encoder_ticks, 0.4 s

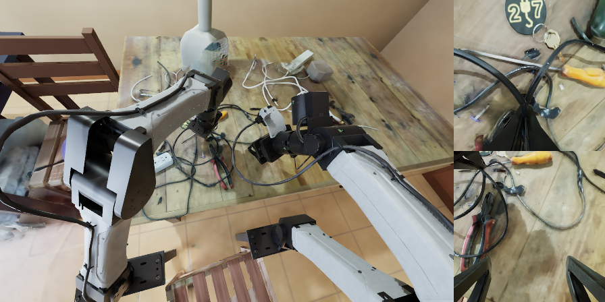R joints -3 61 47 -45 -14 -23, 268 -202 143, 51 22 -83, 40 -92 0, 77. L joints -38 128 110 -61 -8 -84, 391 -47 69, 24 0 -97, 70 -69 17, 5. Camera 49 1 566, 43 -19 -88, -21 -97 11
2019,2746,2585,1534,1886,1790,77,1613,3501,3297,1354,1953,1096,5

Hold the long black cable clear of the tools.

2019,2746,2585,1534,1886,1790,76,1695,3489,3402,1274,1973,1217,0
